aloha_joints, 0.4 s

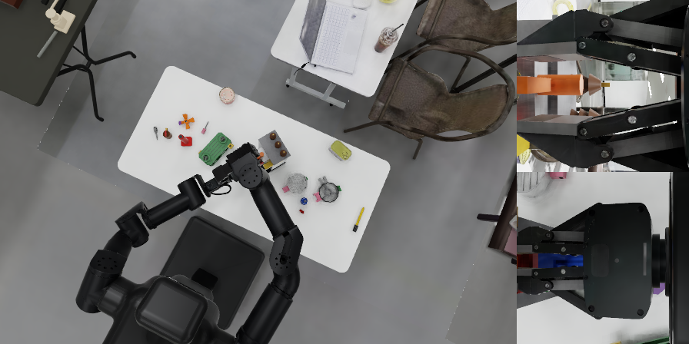R joints -88 -5 97 -61 10 -1 82, 554 15 243, 15 -11 -98, 54 84 -1, 35. L joints -16 19 -40 -82 23 -9 2, 566 8 195, 84 -54 2, -54 -84 0, 14. Camera 423 -72 1383, 9 4 -100, 45 -89 0
[-0.274, 0.327, -0.693, -1.429, 0.406, -0.153, 0.029, 0.13, -1.538, -0.094, 1.692, -1.059, 0.173, -0.014, 1.426, 0.33]

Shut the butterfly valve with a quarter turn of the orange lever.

[-0.161, 0.453, -0.678, -1.609, 0.433, -0.132, 0.046, 0.14, -1.574, -0.169, 1.634, -1.172, 0.126, 0.036, 1.452, 0.33]
